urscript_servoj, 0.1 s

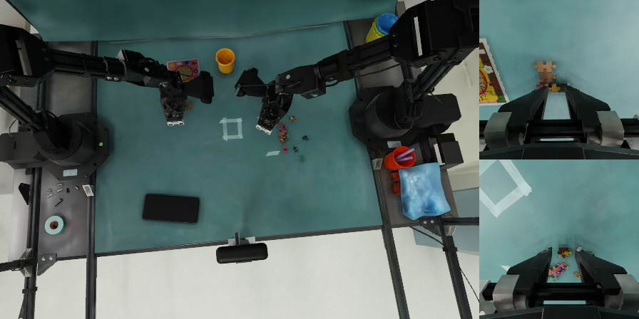R joints -6 11 33 0 45 28, 34 -130 24, 1 3 -100, 82 -57 -1, 31. L joints 16 11 34 0 44 17, 94 153 17, 0 0 -100, -100 1 0, 23. Camera -271 -8 861, 21 -1 -98, -10 -100 -1
servoj([-0.1058, 0.1925, 0.5681, 0.0000, 0.7831, 0.4869]) # right
rq_move(137) # right
servoj([0.2789, 0.1987, 0.5972, -0.0023, 0.7598, 0.2913]) # left
rq_move(168) # left

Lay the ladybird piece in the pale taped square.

servoj([-0.1085, 0.2081, 0.5840, 0.0069, 0.7780, 0.4786]) # right
rq_move(140) # right
rq_move(182) # left
